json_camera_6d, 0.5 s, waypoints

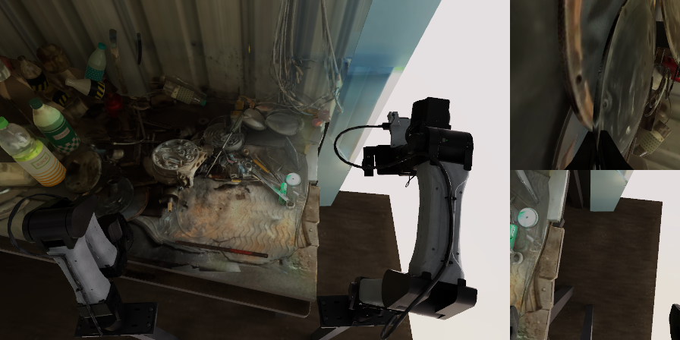R 317 -14 748, -1 10 100, 100 -1 1, 98. L -458 154 1017, -35 -41 84, -25 -82 -51, 5. Camera 940, -1 -56 -83
{"right": {"position": [0.317, -0.014, 0.748], "rotation": [-0.011, -0.995, 0.099, 1.000, -0.010, 0.008], "gripper": 0.098}, "left": {"position": [-0.458, 0.154, 1.017], "rotation": [-0.903, 0.387, -0.188, -0.248, -0.825, -0.509], "gripper": 0.005}}

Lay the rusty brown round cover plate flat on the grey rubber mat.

{"right": {"position": [0.317, -0.014, 0.748], "rotation": [-0.011, -0.995, 0.099, 1.000, -0.010, 0.009], "gripper": 0.098}, "left": {"position": [-0.456, 0.138, 1.011], "rotation": [-0.908, 0.387, -0.160, -0.242, -0.796, -0.556], "gripper": 0.000}}
